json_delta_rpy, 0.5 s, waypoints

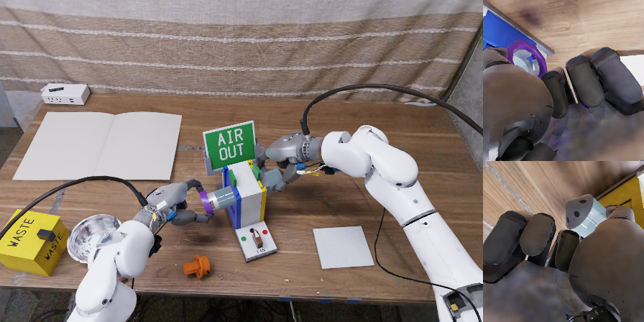R 582 -95 125, -9 24 -97, -94 -33 0, 46, tips -17 -140 238, -16 -193 238, 4 -138 136, 28 -137 128, 36 -151 114. L 519 79 98, 18 -51 -84, 94 33 0, 65, tips -63 133 223, -62 210 223, -24 140 124, -1 144 121, 16 150 113. Camera 27 -1 824, 66 -2 -75, -1 -100 1

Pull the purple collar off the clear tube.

{"right": {"position": {"x": 0.0, "y": 0.2, "z": 0.9}, "rotation": {"roll": 0.5, "pitch": -0.2, "yaw": -0.1}, "grip": 0.00, "thumb": {"thumb_x": -0.2, "thumb_y": 1.0, "thumb_z": 0.2}, "index": {"index_x": 0.1, "index_y": 0.3, "index_z": -0.1}}, "left": {"position": {"x": -5.2, "y": 18.8, "z": -5.4}, "rotation": {"roll": 0.8, "pitch": 0.2, "yaw": 0.8}, "grip": 0.23, "thumb": {"thumb_x": -0.1, "thumb_y": -0.2, "thumb_z": 0.0}, "index": {"index_x": 0.1, "index_y": -0.1, "index_z": 0.0}, "little": {"little_x": 0.0, "little_y": 0.1, "little_z": 0.0}}}
